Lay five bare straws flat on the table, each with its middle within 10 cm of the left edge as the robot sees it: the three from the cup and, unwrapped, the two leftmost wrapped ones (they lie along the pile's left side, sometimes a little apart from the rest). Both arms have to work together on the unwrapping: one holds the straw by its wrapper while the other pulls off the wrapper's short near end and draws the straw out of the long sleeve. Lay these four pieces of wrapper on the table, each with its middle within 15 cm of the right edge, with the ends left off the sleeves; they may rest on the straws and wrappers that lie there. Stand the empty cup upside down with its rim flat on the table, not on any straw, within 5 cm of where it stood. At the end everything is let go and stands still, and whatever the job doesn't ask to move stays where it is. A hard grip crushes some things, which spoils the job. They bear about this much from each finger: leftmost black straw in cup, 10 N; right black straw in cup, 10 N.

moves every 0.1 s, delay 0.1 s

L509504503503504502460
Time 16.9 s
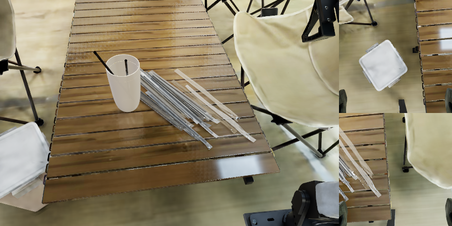C553 R578568347493589545599502510098 L404567331496588547600500508098

L519507506506508503460
L541514514515517506460
L555513521524523508474
L565512527533525508484
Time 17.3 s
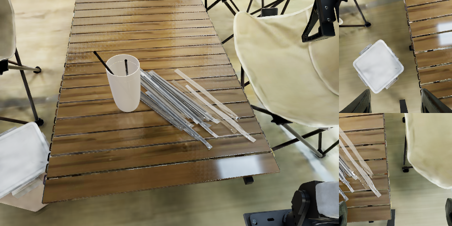C553 R578568347493589545599502510098 L413574330501587548600502495044

L567507534539524506500
L566503536542521502500
L565498537543518498500
L562492533543515494500
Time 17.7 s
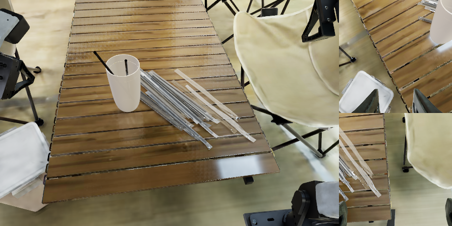C553 R578568347493589545599502510098 L437587333515573566593512465035

L561487529542513490500
L558482524540511487500
L557478521538509484500
L553474518535508483500
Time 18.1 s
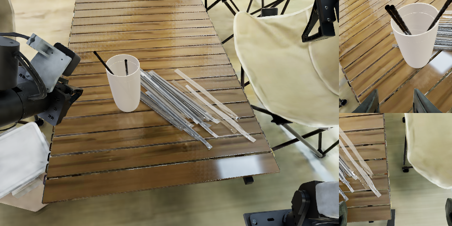C553 R578568347493589545599502510098 L456597336533552579585521451035

L550474516532507482500
L538469514527504483500
L529466512523502484500
L516463510518500487500
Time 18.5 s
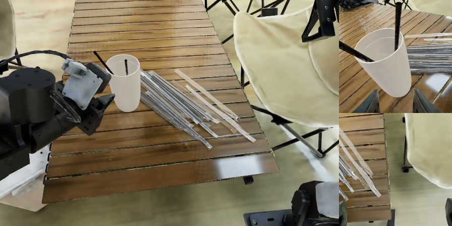C553 R578568347493589545599502510098 L471601339545533583581523447035

L508467508514499489500
L502474505510499492500
L501482503507499494500
L501487502505499496500
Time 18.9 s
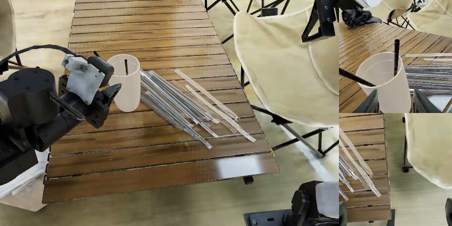C553 R578568347493589545599502510098 L474595341547522586583523449035

L500490502504499497500
L500490502504499497500
L501490501504499497500
L501490501504499497500
L501490501504499497500
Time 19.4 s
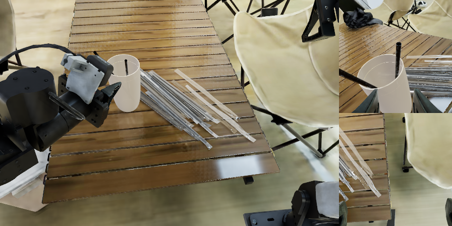C553 R578568347493589545599502510098 L474595341547521586583523449035

L501490502504500497500
L501490502504500497500
L501490502504500497500
L501491501504500497500
L501491501504500497500
L501491501503500497500
L501491501503500497500
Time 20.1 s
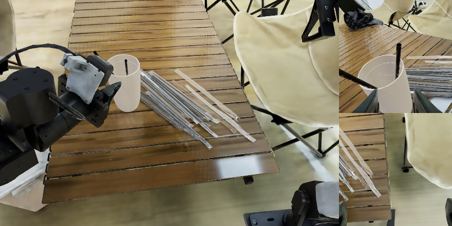C553 R578568347493589545599502510098 L474595341547520586583523449035

L503491504503500497500
L505490507503500497500
L510489514503500497500
L515484521504500496500
L520476526506500494500
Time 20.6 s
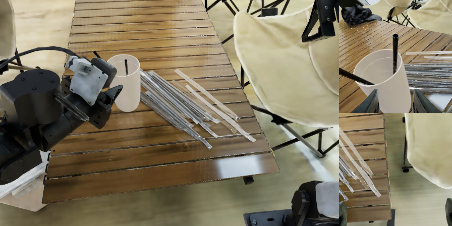C553 R578568347493589545599502510098 L475598342546524585583523449035

L521472528507500493500
L516472523507500493500
L512474519507500493500
L507476512507500494500
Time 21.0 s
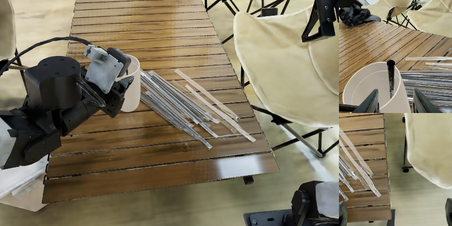C553 R578568347493589545599502510098 L480597349546524585583523449035

L505478509506500494500
L504479507506500494500
L504479506506500494500
L504479506506500495500
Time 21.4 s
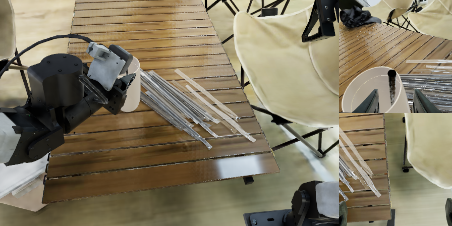C553 R578568347493589545599502510098 L481597350546523586583523449035

L504480506505500495500
L503480506505500495500
L503480506505500495500
L503481506505500495500
L503481506505500495500
L503481506505500495500
L503481506505500495500
L503481506505500495500
L503483505505500495500
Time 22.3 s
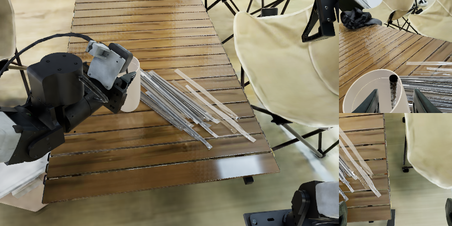C553 R578568347493589545599502510098 L481595350546521586583523450035

L502488503503500497500
L502495501
L501498500
hold
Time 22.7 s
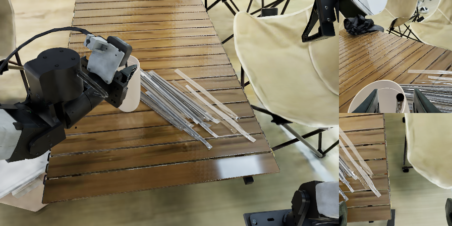C553 R578568347493589545599502510098 L481592351547517587584522451035

hold
hold
L501499500500501499472
L501499500500501499472
L501499500500501500486
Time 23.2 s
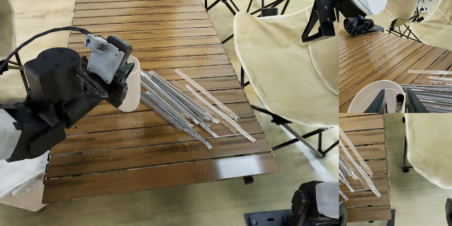C553 R578568347493589545599502510098 L481592351547517587584522450013

hold
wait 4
L499498501
L499495502498500500500
L498488503496500499500
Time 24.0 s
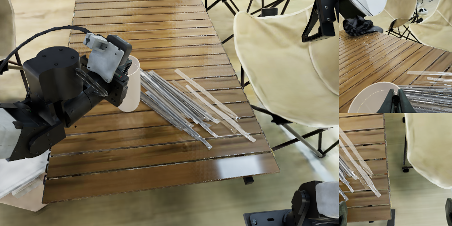C553 R578568347493589545599502510098 L482591352547516587584521450005

L497483504494500499500
L495478503492500498500
L494477502491500498500
L495476501490501499500
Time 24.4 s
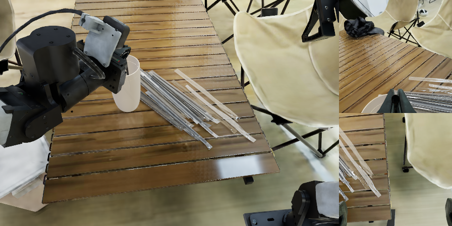C553 R578568347493589545599502510098 L481583355547517586585518450005

L496477499490501500500
L497473497491501501500
L497470495493501502500
L497467494494500502500
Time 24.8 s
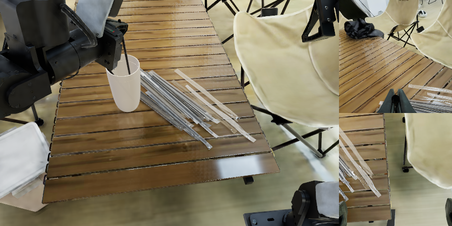C553 R578568347493589545599502510098 L481571357548519586585514449005

L497465494495500503500
L497465493495500503500
L497466492495500503500
L497469492494500503500
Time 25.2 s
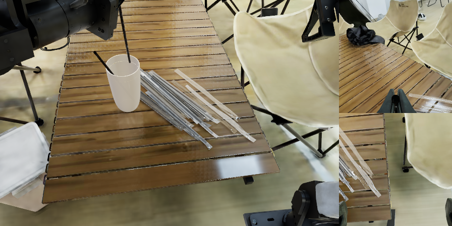C553 R578568347493589545599502510098 L481555357548519585585513449005

L498473492494500503500
L499485494494500504500
L500498495493500504500
L501511497492500505500
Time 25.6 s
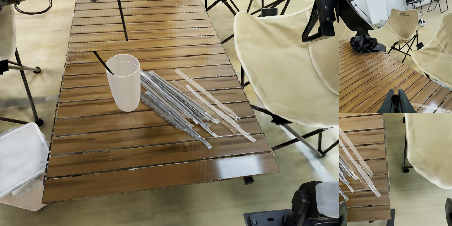C553 R578568347493589545599502510098 L480540355549517586585513449005

L501515498493500504500
L501514499495500503500
L501511498496500502500
L501509498497500502500
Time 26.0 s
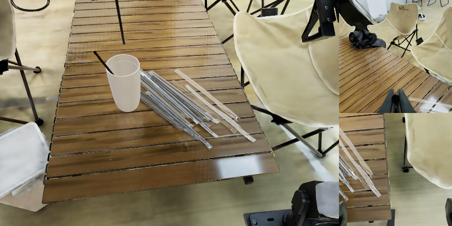C553 R578568347493589545599502510098 L480541355548521585585513449005

L502509498497500502500
L501508499497500502500
L501508499497500502500
L501507499
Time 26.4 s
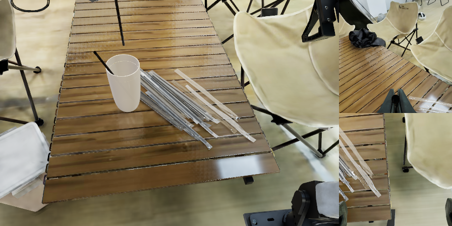C553 R578568347493589545599502510098 L480541355548522585585513449005

L502506498
L502506498
L502505499
L501506499
L501506499
L501506499
L502506498
L502506498
L502506498
L501506499
L495503503501499506500
L489500507505499511500
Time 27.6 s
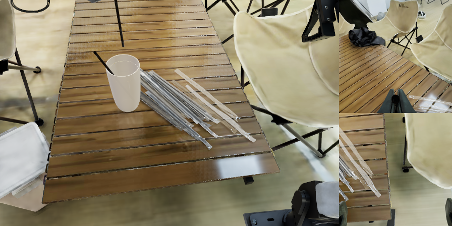C553 R578568347493589545599502510098 L480542355548523585585513449005

L477509516503499518500
L464519523500498524500
L459544523487497520500
L461566518475497515500
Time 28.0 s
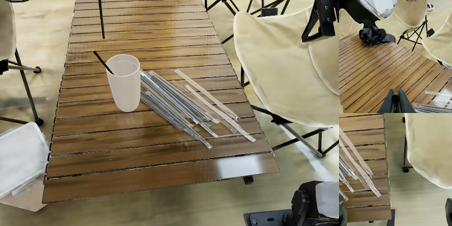C553 R578568347493589545599502510098 L471543361541527587584525452005

L465584508463495506500
L468591500456493500500
L470592490451488495500
L470590483448484491500
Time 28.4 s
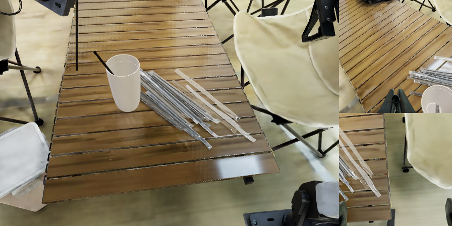C553 R578568347493589545599502510098 L458565367531557576587516453005

L471589476446480492500
L471589471444477493500
L473588467443476498500
L474587464442476501500
